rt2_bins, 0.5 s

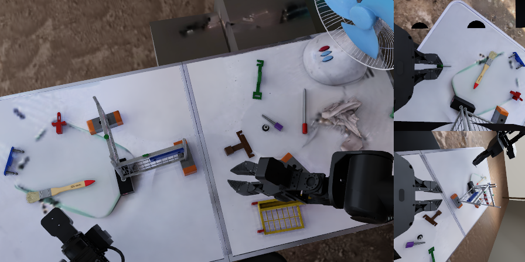R 340 -149 102, 42 52 -74, 81 -59 5, 22. L 307 227 39, 14 7 -99, 44 -90 0, 12. Camera 150 21 1112, 32 -11 -94, -33 -94 0

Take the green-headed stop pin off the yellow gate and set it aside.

0 128 128 128 128 128 128 201 128 128 118 125 134 128 255
